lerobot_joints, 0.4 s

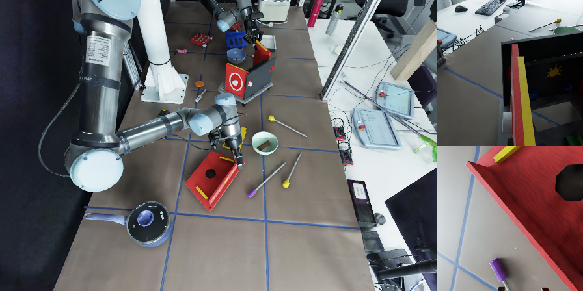R joints 49 -97 114 -82 96 -149, 464 -599 129, 25 -37 -90, -25 87 -43, 41. L joints -44 -112 -93 -154 -111 -21, 549 169 209, 37 -63 -68, -86 -51 0, 9. Camera 404 -1125 1024, -3 57 -82, 100 7 1
{"right_j1.pos": 48.8, "right_j2.pos": -97.2, "right_j3.pos": 114.4, "right_j4.pos": -81.7, "right_j5.pos": 96.0, "right_j6.pos": -149.1, "right_grip.pos": 46, "left_j1.pos": -44.1, "left_j2.pos": -112.1, "left_j3.pos": -93.0, "left_j4.pos": -154.0, "left_j5.pos": -110.9, "left_j6.pos": -20.8, "left_grip.pos": 10}

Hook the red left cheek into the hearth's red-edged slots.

{"right_j1.pos": 48.8, "right_j2.pos": -97.2, "right_j3.pos": 114.4, "right_j4.pos": -81.7, "right_j5.pos": 96.0, "right_j6.pos": -149.1, "right_grip.pos": 46, "left_j1.pos": -43.7, "left_j2.pos": -112.3, "left_j3.pos": -91.9, "left_j4.pos": -154.9, "left_j5.pos": -110.4, "left_j6.pos": -20.8, "left_grip.pos": 0}
